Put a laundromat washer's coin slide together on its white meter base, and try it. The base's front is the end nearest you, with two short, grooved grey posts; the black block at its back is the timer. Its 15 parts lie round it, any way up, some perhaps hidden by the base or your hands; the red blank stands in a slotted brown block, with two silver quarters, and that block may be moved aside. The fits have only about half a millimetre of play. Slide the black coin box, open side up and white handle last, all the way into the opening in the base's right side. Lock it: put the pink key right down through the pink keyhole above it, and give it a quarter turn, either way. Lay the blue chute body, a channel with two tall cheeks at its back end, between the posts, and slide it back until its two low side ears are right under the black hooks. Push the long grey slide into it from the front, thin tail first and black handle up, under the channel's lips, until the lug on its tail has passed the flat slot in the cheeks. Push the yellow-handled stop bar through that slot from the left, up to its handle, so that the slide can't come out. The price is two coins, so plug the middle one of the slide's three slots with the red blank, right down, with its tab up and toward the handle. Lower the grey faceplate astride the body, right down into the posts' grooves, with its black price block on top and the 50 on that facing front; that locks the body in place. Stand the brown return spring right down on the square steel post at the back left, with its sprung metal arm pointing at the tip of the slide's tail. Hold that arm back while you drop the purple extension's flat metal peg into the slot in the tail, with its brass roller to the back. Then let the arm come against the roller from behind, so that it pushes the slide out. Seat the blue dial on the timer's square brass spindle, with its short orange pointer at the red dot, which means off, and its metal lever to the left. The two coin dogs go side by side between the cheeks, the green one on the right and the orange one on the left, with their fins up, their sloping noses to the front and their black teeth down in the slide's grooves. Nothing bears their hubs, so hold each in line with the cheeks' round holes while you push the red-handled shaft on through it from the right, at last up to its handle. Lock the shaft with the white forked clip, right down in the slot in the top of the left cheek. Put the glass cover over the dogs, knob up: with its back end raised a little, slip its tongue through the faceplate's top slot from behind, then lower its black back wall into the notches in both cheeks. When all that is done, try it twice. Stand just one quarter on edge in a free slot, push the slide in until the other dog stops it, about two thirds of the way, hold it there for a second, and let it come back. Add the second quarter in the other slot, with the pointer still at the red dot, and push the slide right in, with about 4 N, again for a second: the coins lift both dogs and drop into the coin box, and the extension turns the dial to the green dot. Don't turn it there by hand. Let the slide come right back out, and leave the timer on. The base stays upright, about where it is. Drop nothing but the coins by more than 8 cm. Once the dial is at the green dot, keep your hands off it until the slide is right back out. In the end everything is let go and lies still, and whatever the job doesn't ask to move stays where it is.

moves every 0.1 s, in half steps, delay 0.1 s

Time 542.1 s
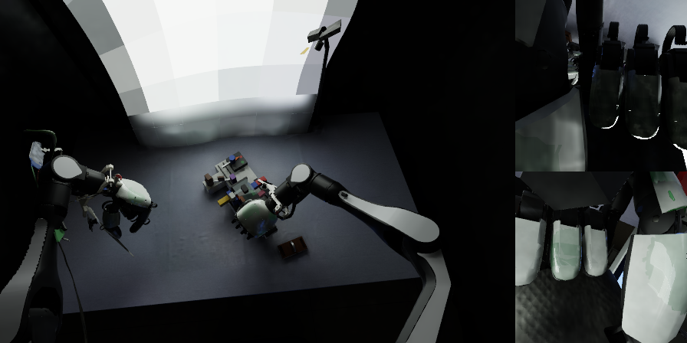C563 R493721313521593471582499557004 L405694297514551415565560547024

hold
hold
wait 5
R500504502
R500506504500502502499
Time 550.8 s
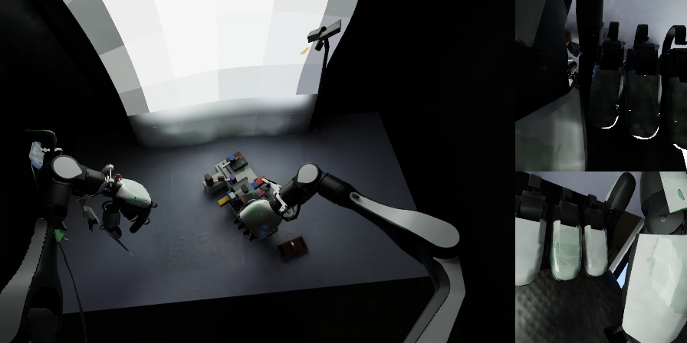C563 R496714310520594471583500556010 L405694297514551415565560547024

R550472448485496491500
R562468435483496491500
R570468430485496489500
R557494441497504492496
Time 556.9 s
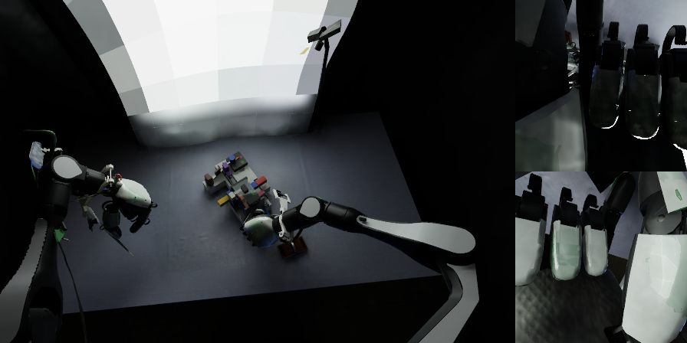C563 R502727314524597493592480535009 L405694297514551415565560547024

R500498506
R500498506
R500498506
R500498506
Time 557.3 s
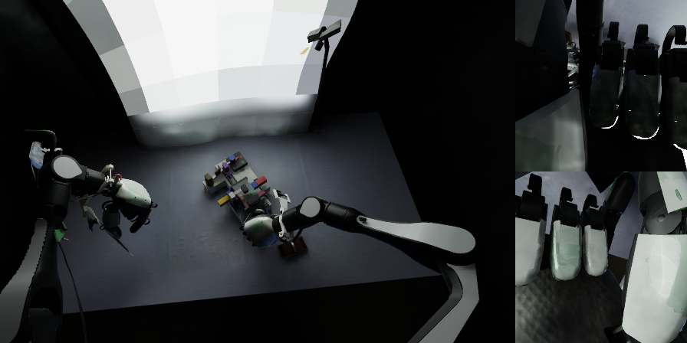C563 R502727314524597493592480535009 L405694297514551415565560547024

R500498506
R504500502
R506502497
R511502489
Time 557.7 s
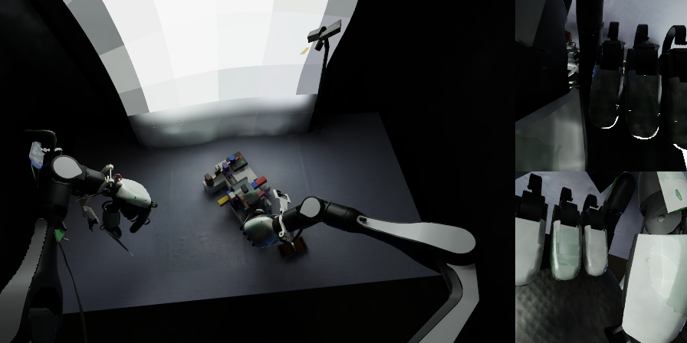C563 R502727314524597494592480535009 L405694297514551415565560547024

R514502481
R520504472
R525506460
R528508448492498495500
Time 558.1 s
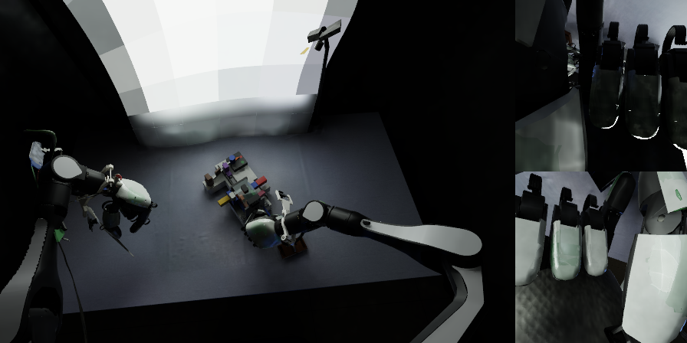C563 R503726314522597498593479532009 L405694297514551415565560547024

R529512440488498495500
R525512436488496497500
R523512436488496497500
R519514445486496497500
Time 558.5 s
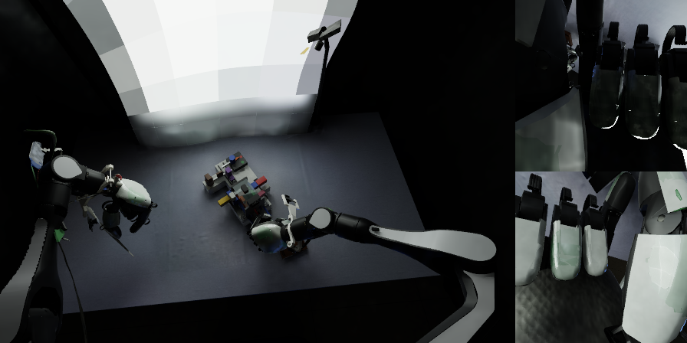C563 R508726309523597500593478530009 L405694297514551415565560547024

R514512449486496497500
R512512449488494497500
R510512451488494499500
R510512451486496499500
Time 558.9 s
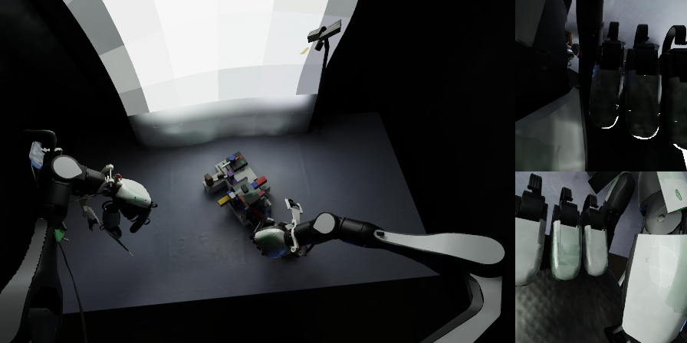C563 R510726307524597500593478530009 L405694297514551415565560547024

R512512451486496499500
R512512449488494497500
R512512449486496497500
R508512451486496499500
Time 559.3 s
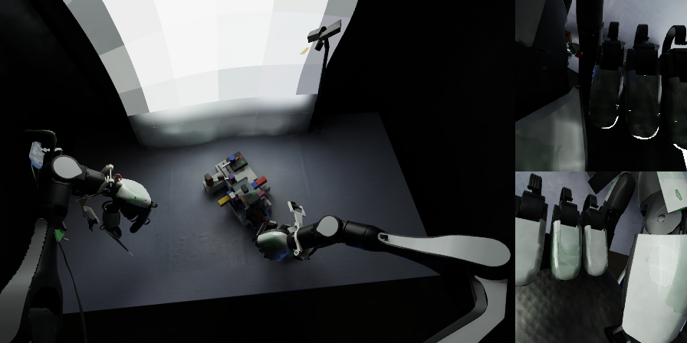C563 R512725305524597500593477530009 L405694297514551415565560547024

R506512456486494499500
R503512458486494499500
R501512460486496499500
R501512462488496499500
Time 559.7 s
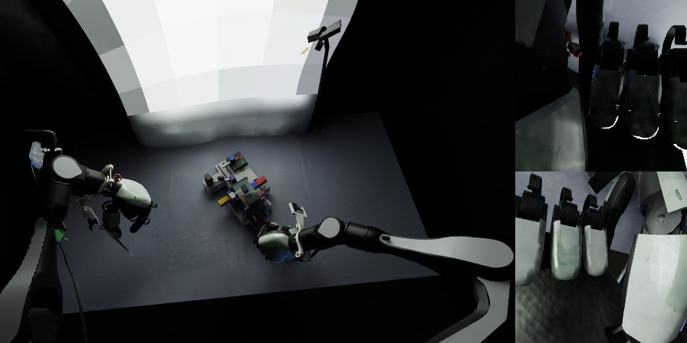C563 R512725304523597500593478530009 L405694297514551415565560547024

R501512462488494499500
R500508470490496499500
R500504480492498499500
R499502490
